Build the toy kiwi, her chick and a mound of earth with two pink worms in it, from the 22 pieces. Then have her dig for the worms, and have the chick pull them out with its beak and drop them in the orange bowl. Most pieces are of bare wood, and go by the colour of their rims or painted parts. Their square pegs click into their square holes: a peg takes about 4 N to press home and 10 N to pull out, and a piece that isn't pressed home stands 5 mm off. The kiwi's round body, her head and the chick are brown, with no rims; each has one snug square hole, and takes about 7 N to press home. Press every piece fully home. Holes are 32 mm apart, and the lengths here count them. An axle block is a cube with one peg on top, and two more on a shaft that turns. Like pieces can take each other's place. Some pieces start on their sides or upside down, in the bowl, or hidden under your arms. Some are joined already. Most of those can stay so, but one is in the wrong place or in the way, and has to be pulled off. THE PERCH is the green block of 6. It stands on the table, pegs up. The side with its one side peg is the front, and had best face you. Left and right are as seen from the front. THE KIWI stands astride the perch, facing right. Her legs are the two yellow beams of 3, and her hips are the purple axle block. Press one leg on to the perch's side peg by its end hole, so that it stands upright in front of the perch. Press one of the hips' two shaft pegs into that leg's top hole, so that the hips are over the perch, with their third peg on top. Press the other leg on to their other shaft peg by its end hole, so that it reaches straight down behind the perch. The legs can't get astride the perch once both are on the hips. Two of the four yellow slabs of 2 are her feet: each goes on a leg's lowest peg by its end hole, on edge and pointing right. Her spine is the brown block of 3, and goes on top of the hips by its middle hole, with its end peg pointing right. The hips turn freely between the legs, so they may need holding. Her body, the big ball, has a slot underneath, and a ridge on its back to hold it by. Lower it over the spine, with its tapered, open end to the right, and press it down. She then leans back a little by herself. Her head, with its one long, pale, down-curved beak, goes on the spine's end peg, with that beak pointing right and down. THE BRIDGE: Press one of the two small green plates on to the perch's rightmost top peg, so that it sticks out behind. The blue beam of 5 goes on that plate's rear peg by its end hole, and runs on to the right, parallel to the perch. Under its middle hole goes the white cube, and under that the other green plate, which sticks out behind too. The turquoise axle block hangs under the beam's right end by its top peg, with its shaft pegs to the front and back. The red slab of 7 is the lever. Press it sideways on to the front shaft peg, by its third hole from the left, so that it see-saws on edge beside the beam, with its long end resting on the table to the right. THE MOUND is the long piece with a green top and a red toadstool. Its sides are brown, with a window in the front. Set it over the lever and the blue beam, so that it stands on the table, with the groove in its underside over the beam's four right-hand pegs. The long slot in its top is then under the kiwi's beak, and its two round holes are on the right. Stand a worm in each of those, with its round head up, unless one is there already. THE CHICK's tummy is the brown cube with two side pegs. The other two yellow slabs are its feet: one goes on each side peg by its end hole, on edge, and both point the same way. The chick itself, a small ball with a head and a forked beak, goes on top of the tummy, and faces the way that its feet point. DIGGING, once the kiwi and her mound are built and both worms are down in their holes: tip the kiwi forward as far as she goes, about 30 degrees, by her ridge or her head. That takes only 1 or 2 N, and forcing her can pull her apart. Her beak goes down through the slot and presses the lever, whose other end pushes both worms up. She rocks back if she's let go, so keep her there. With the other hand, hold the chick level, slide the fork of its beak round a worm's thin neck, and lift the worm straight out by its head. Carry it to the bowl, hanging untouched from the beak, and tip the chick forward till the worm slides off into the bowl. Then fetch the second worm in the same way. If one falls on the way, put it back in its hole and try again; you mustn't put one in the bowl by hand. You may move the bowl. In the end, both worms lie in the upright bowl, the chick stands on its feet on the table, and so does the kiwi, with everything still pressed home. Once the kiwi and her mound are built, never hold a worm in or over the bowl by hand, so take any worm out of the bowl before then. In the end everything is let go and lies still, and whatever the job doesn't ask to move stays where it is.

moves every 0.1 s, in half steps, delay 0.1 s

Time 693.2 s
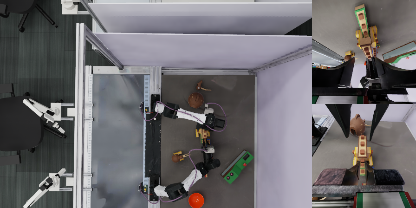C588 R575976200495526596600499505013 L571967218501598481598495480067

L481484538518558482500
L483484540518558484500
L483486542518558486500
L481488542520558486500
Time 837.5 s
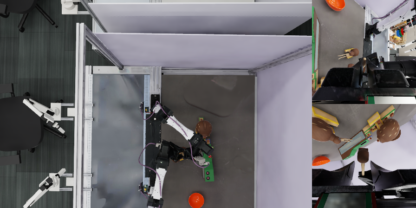C588 R534955179564576514532457584052 L537944169467548418421438495007

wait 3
R504504504502500502500
R506510506
R506510506
R510514508502498504500
R514520510
R516524512502496504500
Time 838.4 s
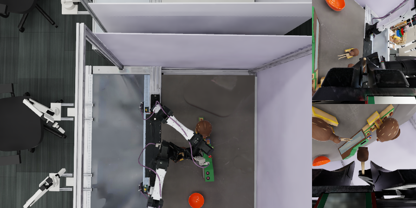C588 R534954180564575515532456584052 L537944169467548418421438495007

R516528512502496506500
R514532510500494506500
R512538508498494506500
R512542508496494506500
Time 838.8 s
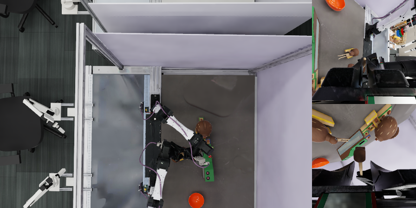C588 R536955181564575517532453582052 L537944169467548418421438495007

R514542506496494506500
R514542508496496506500
R512544506496496506500
R512544508496494506500
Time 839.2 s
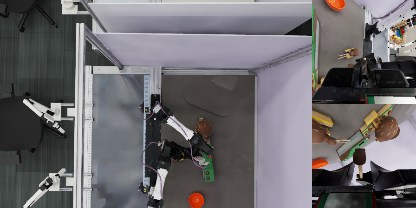C588 R538956181564574517532453582052 L537944169467548418421438495007

R514548508494494506500
R512546506494494506500
R508542506494496506500
R504540506494496506500
